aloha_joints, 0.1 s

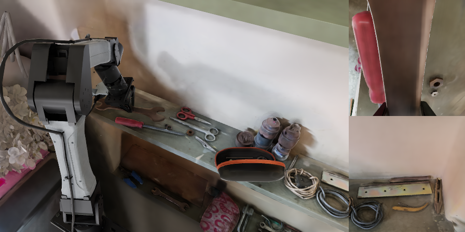R joints -18 52 66 -48 -16 -9, 276 -352 761, 84 2 -54, 0 -100 -2, 98. L joints 25 108 80 -56 14 -81, 353 432 523, 20 -17 -97, 95 29 15, 23. Camera -118 8 1149, 60 32 -74, 48 -88 1
[0.443, 1.877, 1.393, -0.972, 0.243, -1.421, 0.23, -0.313, 0.902, 1.145, -0.836, -0.278, -0.163, 1.00]

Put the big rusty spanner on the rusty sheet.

[0.483, 1.704, 1.169, -0.876, 0.321, -1.304, 0.00, -0.313, 0.902, 1.145, -0.836, -0.278, -0.163, 1.00]
